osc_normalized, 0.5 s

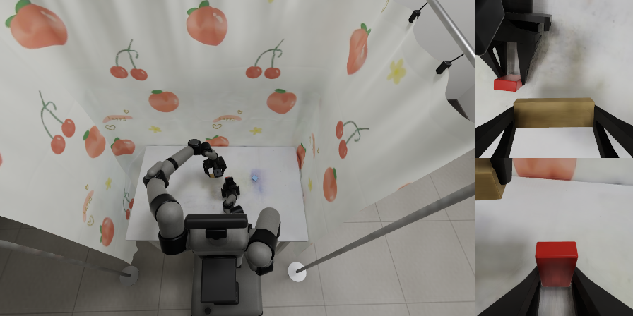R 410 -24 26, 91 16 -38, 17 -98 0, 28. L 420 43 112, -30 -8 -95, -28 96 1, 71. Camera -199 -46 1370, 50 -2 -87, -2 -100 1

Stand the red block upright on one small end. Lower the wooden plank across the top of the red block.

[-0.005, 0.003, -0.015, 0.000, 0.000, 0.000, 0.62, 0.043, -0.210, -0.069, -0.007, 0.006, -0.187, -0.34]
